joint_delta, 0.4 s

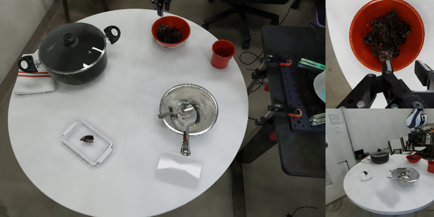R joints -26 39 -2 -101 1 141 6, 584 -303 151, -1 1 -100, 55 83 1, 40. Camera 539 467 814, 3 -46 -89, -100 -7 1

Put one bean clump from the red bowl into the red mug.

R558511433445558560775499
